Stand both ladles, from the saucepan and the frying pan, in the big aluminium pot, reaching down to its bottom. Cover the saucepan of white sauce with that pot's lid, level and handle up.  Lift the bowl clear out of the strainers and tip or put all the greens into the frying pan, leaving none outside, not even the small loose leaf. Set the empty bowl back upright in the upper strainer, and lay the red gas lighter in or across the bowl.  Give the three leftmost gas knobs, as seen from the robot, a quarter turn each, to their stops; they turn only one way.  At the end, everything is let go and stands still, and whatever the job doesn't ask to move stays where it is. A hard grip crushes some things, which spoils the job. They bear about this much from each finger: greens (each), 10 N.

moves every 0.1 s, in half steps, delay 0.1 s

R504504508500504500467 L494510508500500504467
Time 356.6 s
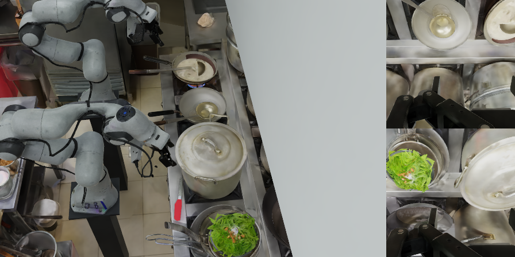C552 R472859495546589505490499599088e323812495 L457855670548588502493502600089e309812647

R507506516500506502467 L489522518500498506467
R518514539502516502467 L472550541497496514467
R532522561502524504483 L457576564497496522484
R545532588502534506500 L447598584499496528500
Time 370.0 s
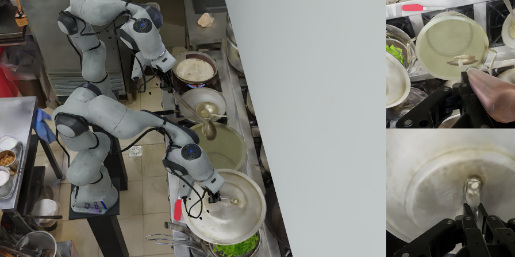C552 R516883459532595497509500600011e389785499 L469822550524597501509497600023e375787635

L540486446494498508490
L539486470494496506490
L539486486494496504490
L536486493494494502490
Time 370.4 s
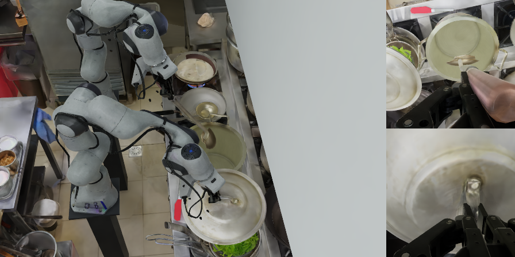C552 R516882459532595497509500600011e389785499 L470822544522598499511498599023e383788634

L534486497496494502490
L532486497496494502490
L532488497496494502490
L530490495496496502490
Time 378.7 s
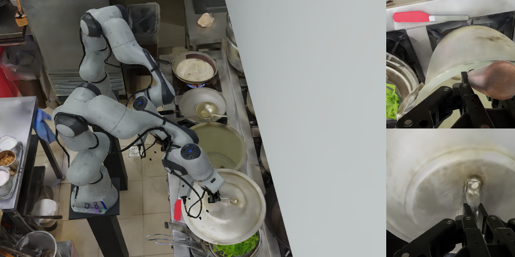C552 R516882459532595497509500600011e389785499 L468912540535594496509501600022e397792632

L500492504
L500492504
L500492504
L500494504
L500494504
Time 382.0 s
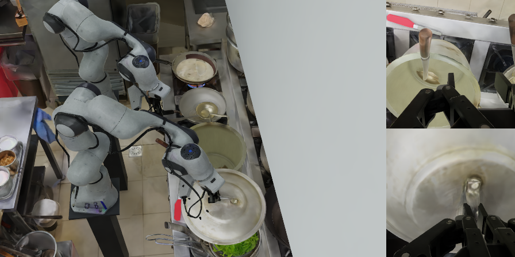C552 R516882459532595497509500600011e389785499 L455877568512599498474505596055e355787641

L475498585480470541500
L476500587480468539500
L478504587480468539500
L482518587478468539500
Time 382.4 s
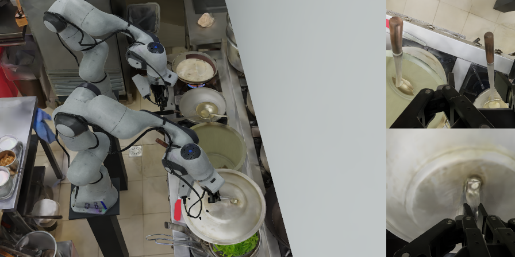C552 R516882459532595497509500600011e389785499 L453878584495600494454503589055e353787644

L484532587476468539500
L489564580479472535500
L491590574479474533500
L496618548481482525500
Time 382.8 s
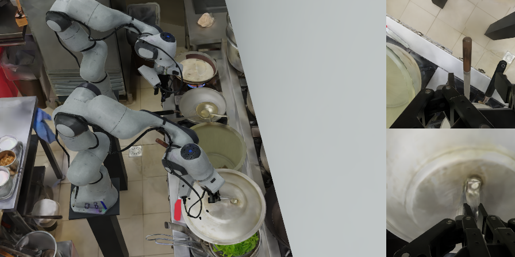C552 R516882459532595497509500600011e389785499 L451885600481597486438500578055e355786645

L507640524483490519500
L516644501486496511500
L519642487486500509500
L521620481486502507500
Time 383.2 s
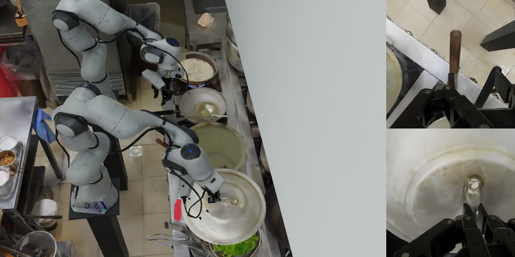C552 R516882459532595497509500600011e389785499 L451906607477596482434497575055e365786644

L519602479488502506500
L517574479488502504500
L515554477488502504500
L511532476488502502500
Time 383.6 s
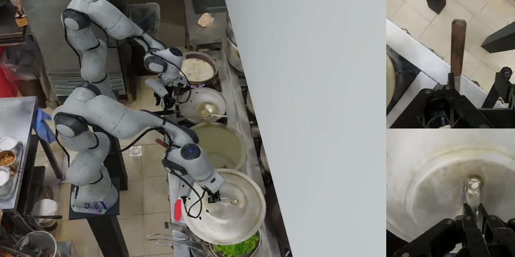C552 R516882459532595497509500600011e389785499 L452916607475595482433497575055e373785644

L511518476490502502500
L509512478490502502500
L509510478490502502500
L509510478490502502500
L509510478490502502500
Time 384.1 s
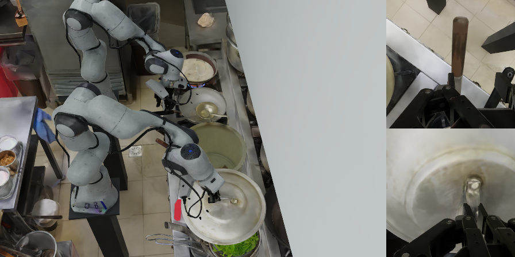C552 R516882459532595497509500600011e389785499 L452917607475595481433498575055e375785644

L509510480492502502500
L509510486494502502500
L508506490
L506502494
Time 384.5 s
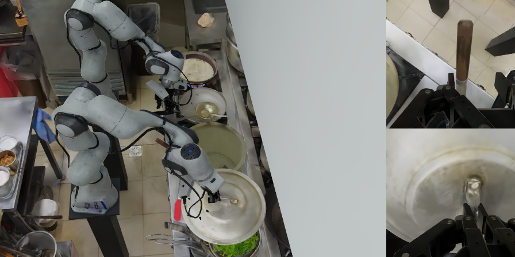C552 R516882459532595497509500600011e389785499 L453919605474594478434500575055e377786644

L504498498
hold
L498496502
L498496502
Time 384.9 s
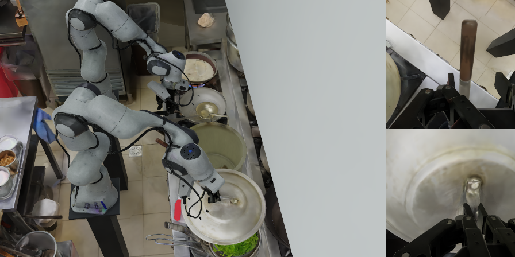C552 R516882459532595497509500600011e389785499 L454919604474594477434500575055e379786644

L496496504
L496496504
L496496504
L496496502
L496498502
L496498502
L498526502
L500556500
L502576498500502500500
L504576496
L500574490
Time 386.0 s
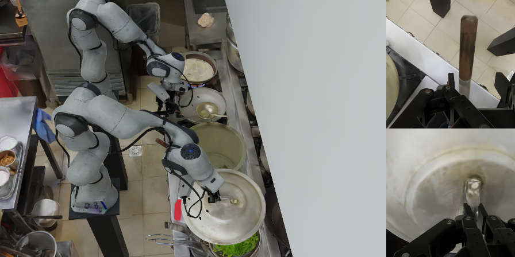C552 R516882459532595497509500600011e389785499 L454925605475594478435500576055e382786644

L498566488
L499560486
L497552486
L497546486
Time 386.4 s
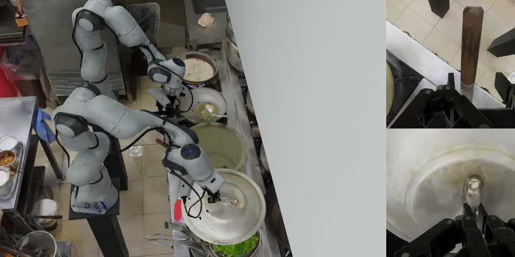C552 R516882459532595497509500600011e389785499 L453933604474594477435500576055e389788643

L494540488
L494536488
L494534488
L494534488
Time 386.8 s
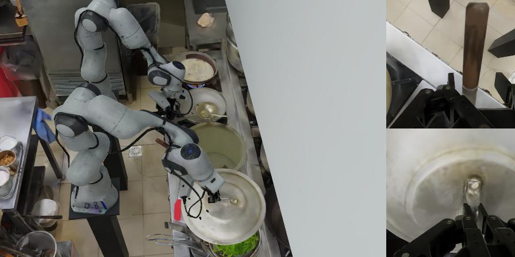C552 R516882459532595497509500600011e389785499 L453935604474594477435500576055e392789643

L494534488
L496528490
L496524492
L498518492
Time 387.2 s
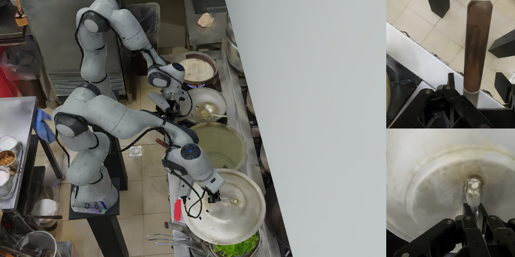C552 R516882459532595497509500600011e389785499 L452938603474594477435500576055e394789642

L498516492
L498516492
L498516492
L498514492
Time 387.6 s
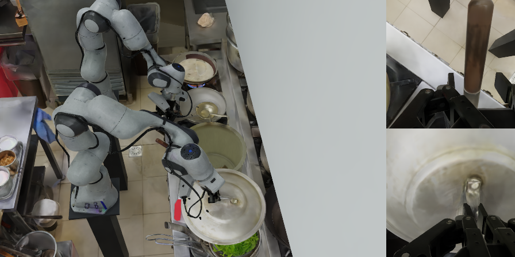C552 R516882459532595497509500600011e389785499 L453938603474594477435500576055e395789642

L498512496
L498506498
hold
hold
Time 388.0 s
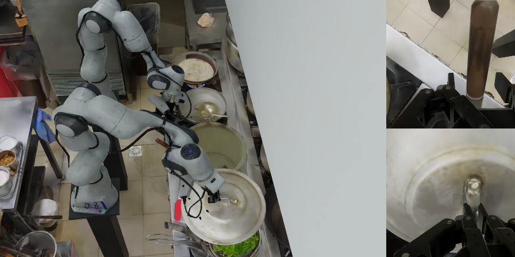C552 R516882459532595497509500600011e389785499 L452940602474594478435500576055e396790642

L502496502
L502496502
L502496502
L502496502
L502496500
L500496500
L500496498
L500496500
L502496500
L502496500
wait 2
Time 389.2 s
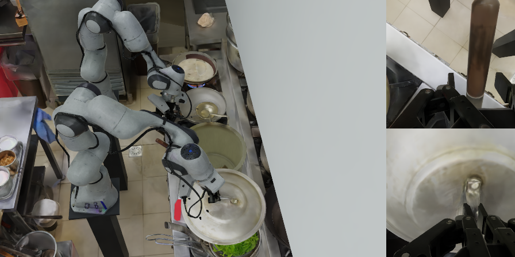C552 R516882459532595497509500600011e389785499 L452940602474594478435500576055e396790642

hold
hold
L498498502500502500460
L498498502500502500460
L498498502500502500460
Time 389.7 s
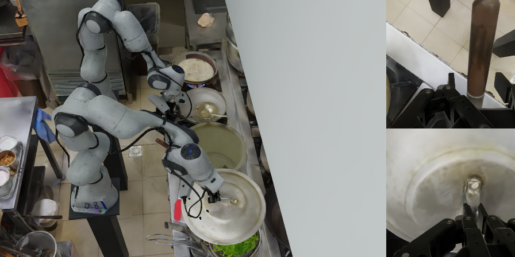C552 R516882459532595497509500600011e389785499 L453940602474594478435500576038e396790642

L498498502500500500462
L498498502500500500477
L498498502500500500477
L496498502500500500477
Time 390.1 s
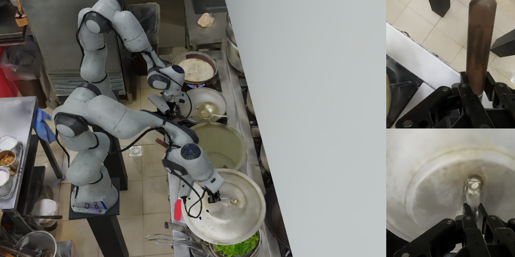C552 R516882459532595497509500600011e389785499 L452940602474594478435500576024e396790642

L496498502
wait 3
L504486504504500498490
L510472508506500494490
L527438523515500485490
L543406538523500475490
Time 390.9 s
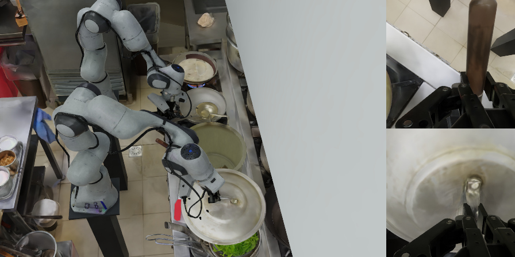C552 R516882459532595497509500600011e389785499 L454937603476595478436501577024e391789642

L556380554531498467490
L564366563536498463490
L571364573536498461490
L577370579536498461490
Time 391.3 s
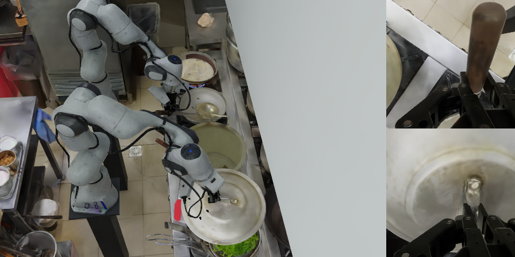C552 R516882459532595497509500600011e389785499 L462919609491599491436501577024e377786643

L585380585536498461490
L591386588536498461490
L573378575529502471490
L554364558523506479490
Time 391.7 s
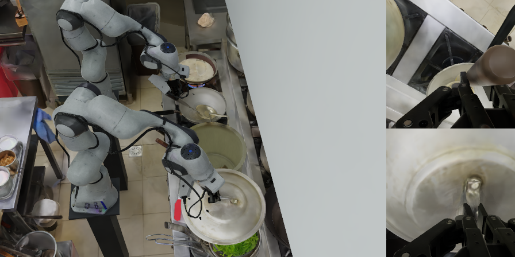C552 R516882459532595497509500600011e389785499 L473902621510599506437502577024e362786644

L530350543515510487490
L516336539512516490490
L510330538508518492490
L507328536506518492490
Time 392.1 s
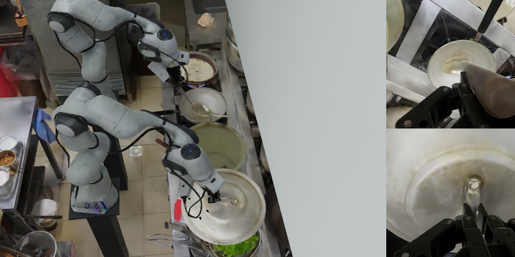C552 R516882459532595497509500600011e389785499 L473881626514599509441501581024e351787645

L505330528504518494490
L505334522504518496490
L508336504504518498490
L510336492502520498490
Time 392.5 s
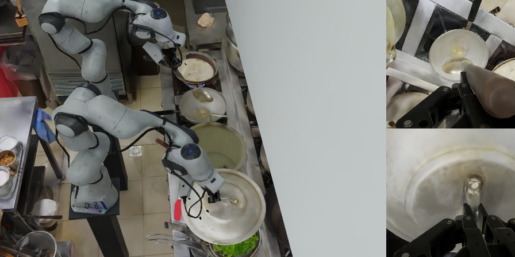C552 R516882459532595497509500600011e389785499 L470857630516598509449501586024e342790646

L513342467502520498490
L516346447502520498490
L519360419502520498490
L524372399502518498490
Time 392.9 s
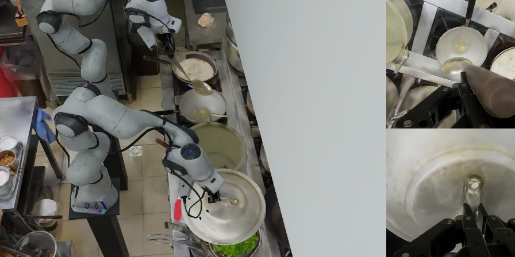C552 R516882459532595497509500600011e389785499 L466834625518598507458501591024e341790647

L531390379502518500490
L539406365502516500490
L546424354502516502490
L548438346500514502490
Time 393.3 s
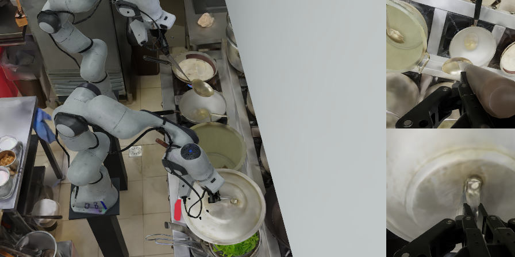C552 R516882459532595497509500600011e389785499 L463819608521598507469500595024e345789646

L549456338500514502490
L549468334498514502490
L549488334498514500490
L549502334498514500490
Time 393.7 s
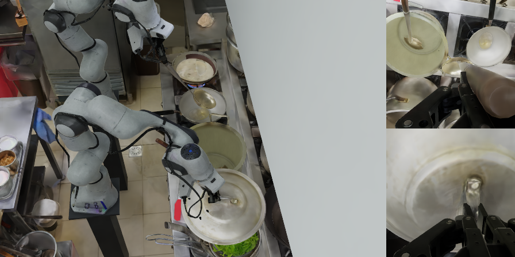C552 R516882459532595497509500600011e389785499 L462814584521598504480500598024e355787643

L550514348500514498490
L554522358500512496490
L561520380500510494490
L562518394498506492490
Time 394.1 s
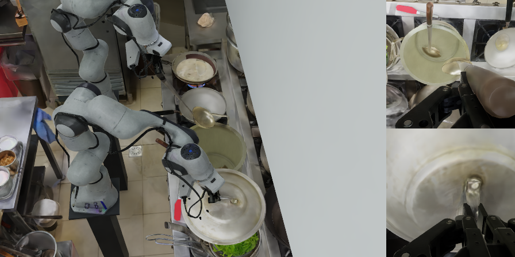C552 R516882459532595497509500600011e389785499 L461818562520598503490499600024e365786640

L563510420498504492490
L562504440498500492490
L562498460498498492490
L559496474496496492490
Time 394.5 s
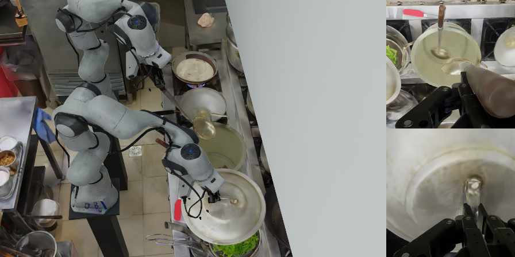C552 R516882459532595497509500600011e389785499 L461820555520598503494498600024e370786638

L559494480496494492490
L557494484496494492490
L557494484496494492490
L557496484496494492490
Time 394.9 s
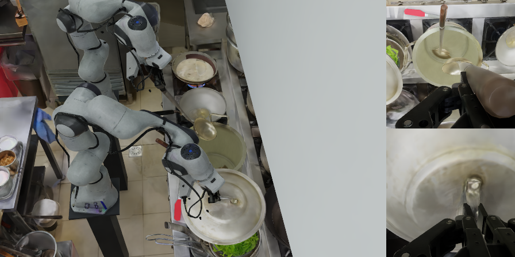C552 R516882459532595497509500600011e389785499 L462819555521598502494499600024e372786637

L551500484498494494490
L537506487
L522508489
L508508492
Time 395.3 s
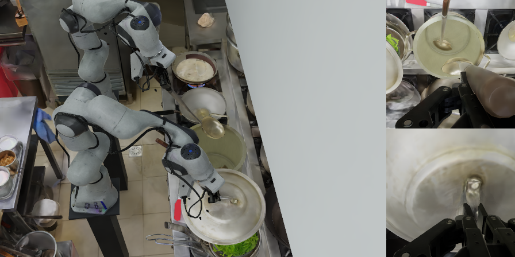C552 R516882459532595497509500600011e389785499 L469819553523597502491500600024e376786637

hold
L494498504
L492496508
L494496508
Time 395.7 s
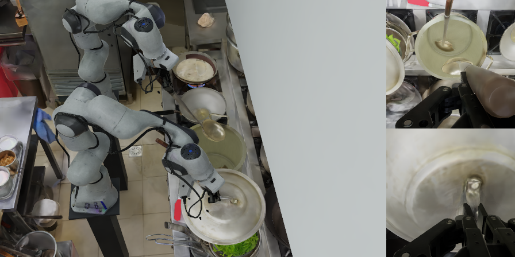C552 R516882459532595497509500600011e389785499 L469819552523597501491501600024e378787636

L494498510
L494498510
L494498510
L494500510
L494502510
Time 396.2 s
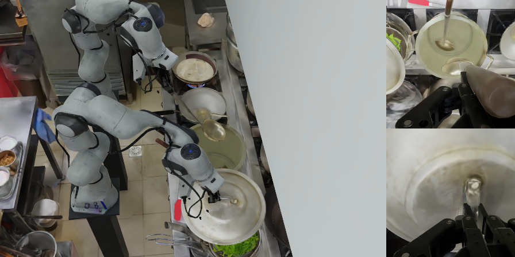C552 R516882459532595497509500600011e389785499 L469818552524597501491501600024e377787636

L496504510
L498506508
L500504506
L502504504
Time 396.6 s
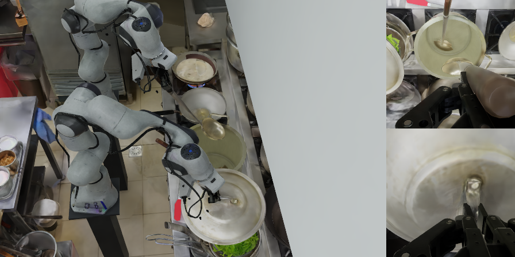C552 R516882459532595497509500600011e389785499 L468819553524597502491500600024e377787636

hold
hold
hold
hold
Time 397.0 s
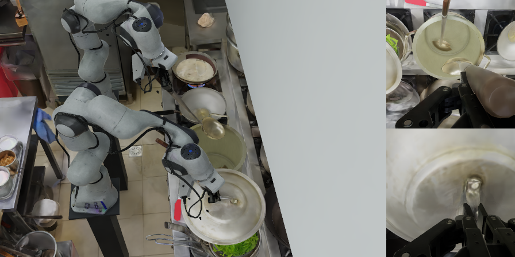C552 R516882459532595497509500600011e389785499 L468819553523597503491499600024e376786636

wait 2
L500528498
L500558498
L500586500
L498578500
L494582502
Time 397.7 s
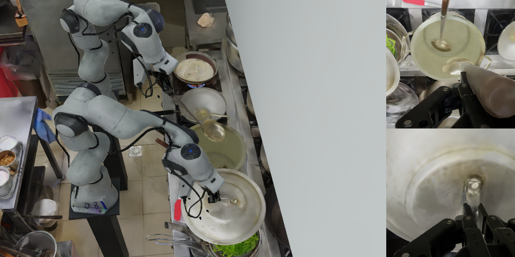C552 R516882459532595497509500600011e389785499 L470830554524597504491498600024e374786637

L492582500
L490588498
L490570498
L490574498
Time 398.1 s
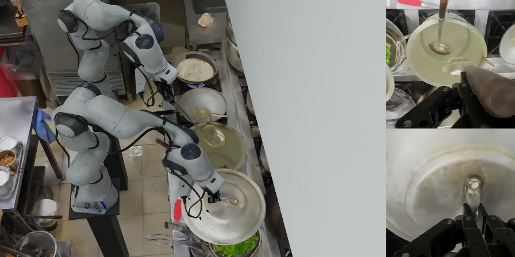C552 R516882459532595497509500600011e389785499 L470841554524597505491497600024e372786638

L490576498494500500490
L490586496494500500490
L488570496494500502490
L488574496494498502490
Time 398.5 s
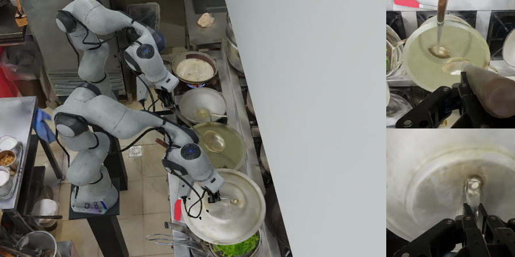C552 R516882459532595497509500600011e389785499 L470854555524597505493497600024e370786638

L488576496494498502490
L490584494494498500490
L490568494494496500490
L490570494494496500490
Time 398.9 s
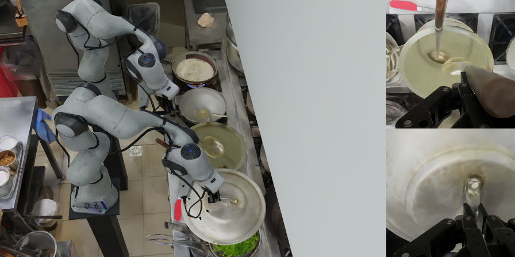C552 R516882459532595497509500600011e389785499 L469866556524597504493498600024e370786638

L492574494
L494584492
L494570490
L498576490
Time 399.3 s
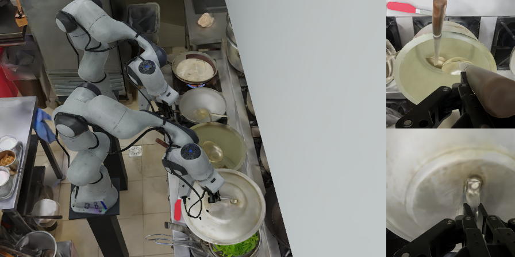C552 R516882459532595497509500600011e389785499 L468876557524597503492499600024e371786638

L503580486
L505588484
L505578482
L505572480
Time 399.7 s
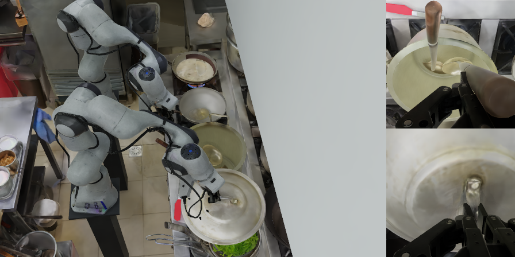C552 R516882459532595497509500600011e389785499 L468887558525597503492499600024e373786637

L507562480
L507554480
L505548480
L505540480
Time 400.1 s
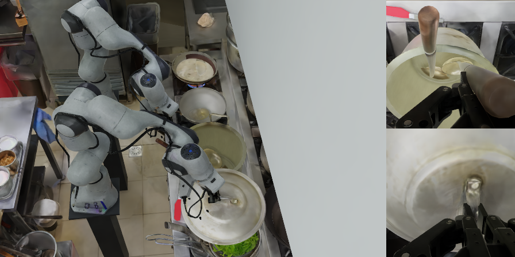C552 R516882459532595497509500600011e389785499 L468896559524597503492499600024e377787637

L505534480
L505528480
L505526480
L503526480
